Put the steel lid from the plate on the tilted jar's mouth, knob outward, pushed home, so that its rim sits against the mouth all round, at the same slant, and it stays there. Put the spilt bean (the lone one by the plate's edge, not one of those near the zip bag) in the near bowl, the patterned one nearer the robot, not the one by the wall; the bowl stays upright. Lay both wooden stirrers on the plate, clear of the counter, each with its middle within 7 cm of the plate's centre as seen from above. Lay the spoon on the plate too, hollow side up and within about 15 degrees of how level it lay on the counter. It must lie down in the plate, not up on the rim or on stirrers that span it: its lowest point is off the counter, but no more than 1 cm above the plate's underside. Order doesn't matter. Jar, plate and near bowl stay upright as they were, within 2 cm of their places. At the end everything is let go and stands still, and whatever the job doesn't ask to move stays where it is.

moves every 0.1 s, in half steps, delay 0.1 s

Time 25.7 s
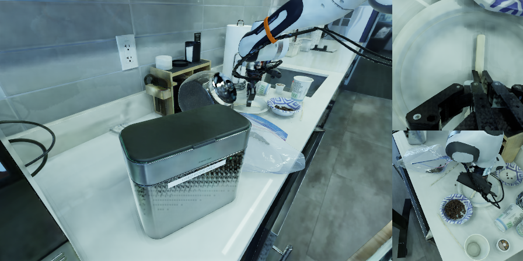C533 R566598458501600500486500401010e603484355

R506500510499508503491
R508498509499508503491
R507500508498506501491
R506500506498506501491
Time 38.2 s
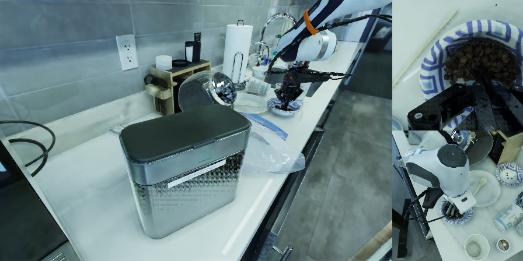C533 R603595446500600500402500478006e613468344

R500496500
R499494498
R499494498
R499494498
R499494498
R499494498500500500520
R499494498500500500520
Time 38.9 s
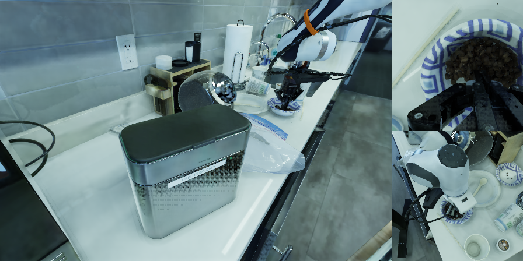C533 R604595446501600500402501478006e613468344

R499494498498500501519
R499496498498500501510
R499496498
R500496496
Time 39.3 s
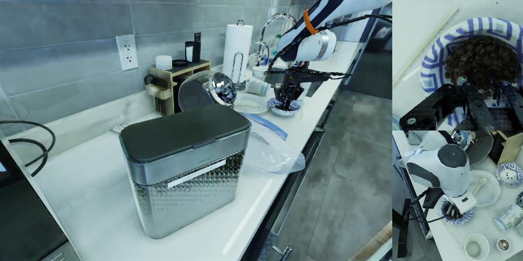C533 R603594446501600500402501478025e613468344

R500498496
R500498496
R501498497
hold
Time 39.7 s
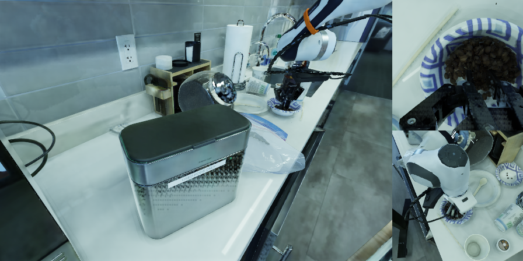C533 R603594446500600499402500478025e613468344

hold
hold
R499472498
R499444498
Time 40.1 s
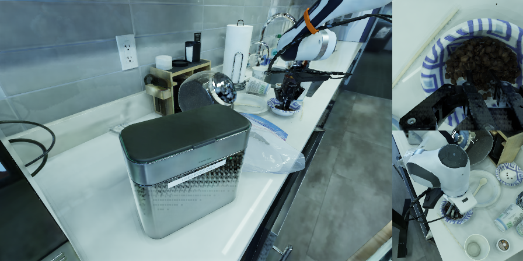C533 R604594446500600499402500478025e614467344

R523420507502518499500
R549408516502536499500
R586436524500560496500
R609468531499576494500
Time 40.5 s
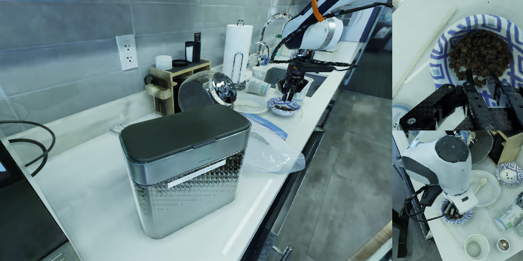C533 R606584448497600499401497488025e617465342

R623502539499584494500
R627524546499584494500
R611534547499572494500
R592538546499560494500
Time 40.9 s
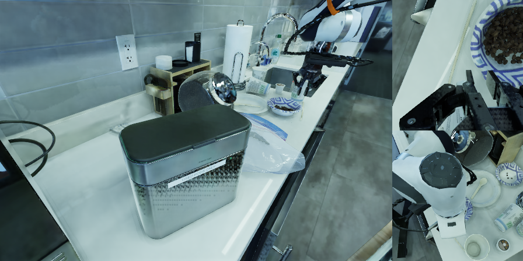C533 R624581452497600500404497527025e620465343

R553530536499538494500
R524522525499524494500
R506514518499514494500
R501510513500508496500
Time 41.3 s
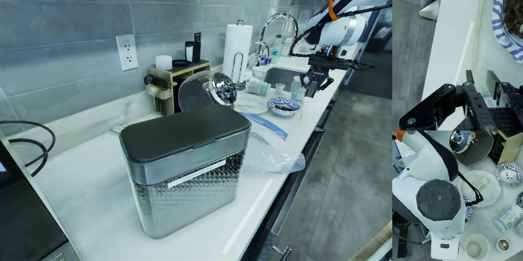C533 R633584456498600500410498544025e621468348

R502508511500506496500
R502508508500506496500
R502508508500504496500
R503506505
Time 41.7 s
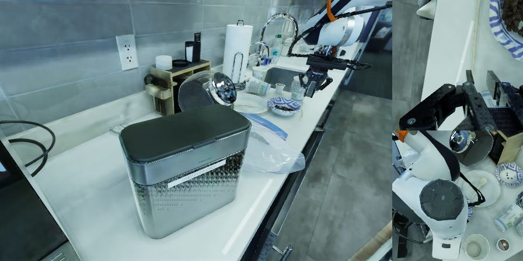C533 R633584457498600500411499546025e620469349

R502504503
hold
hold
hold
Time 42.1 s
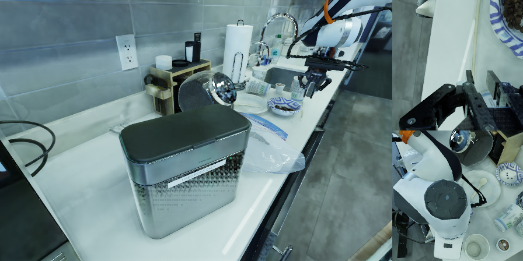C533 R633585457500600499411500546025e619470350

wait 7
R499518498500502500500
R497536499
R497556499
R496570500
